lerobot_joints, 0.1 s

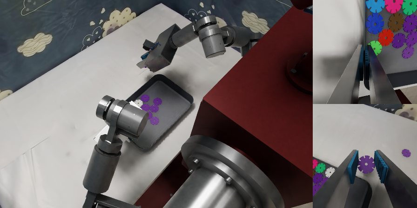R joints 135 -93 30 101 12 -94 -134, 439 -98 101, 59 24 -77, 38 -93 0, 28. L joints -106 -95 154 -120 -13 120 -73, 293 126 30, 9 -17 -98, 0 -99 17, 2. Camera 18 290 761, 35 -38 -86, -74 -68 0
{"right_j1.pos": 135.2, "right_j2.pos": -92.7, "right_j3.pos": 29.8, "right_j4.pos": 101.0, "right_j5.pos": 12.0, "right_j6.pos": -94.4, "right_j7.pos": -134.3, "right_grip.pos": 37, "left_j1.pos": -106.1, "left_j2.pos": -95.5, "left_j3.pos": 154.0, "left_j4.pos": -119.9, "left_j5.pos": -13.4, "left_j6.pos": 119.9, "left_j7.pos": -73.3, "left_grip.pos": 3}

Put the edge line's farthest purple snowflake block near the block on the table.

{"right_j1.pos": 137.4, "right_j2.pos": -90.8, "right_j3.pos": 32.1, "right_j4.pos": 93.2, "right_j5.pos": 13.9, "right_j6.pos": -88.1, "right_j7.pos": -136.0, "right_grip.pos": 33, "left_j1.pos": -106.1, "left_j2.pos": -95.5, "left_j3.pos": 154.0, "left_j4.pos": -119.9, "left_j5.pos": -13.4, "left_j6.pos": 119.9, "left_j7.pos": -73.3, "left_grip.pos": 0}
